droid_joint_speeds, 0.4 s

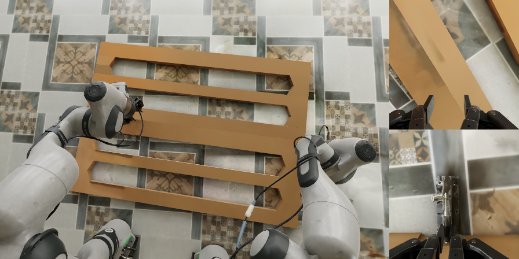R joints -20 45 -11 -95 12 139 49, 592 -577 31, 1 -1 -100, -100 -6 -1, 12. L joints -7 22 10 -120 -6 141 -59, 584 262 117, 0 1 -100, 90 -44 0, 48. Camera 477 -104 1003, 11 9 -99, 22 -97 -6

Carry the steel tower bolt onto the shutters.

[0.09, -0.24, -0.06, -0.10, -0.03, -0.14, 0.15, 1.00, 0.00, 0.00, 0.00, 0.00, 0.00, 0.00, 0.00, 0.46]
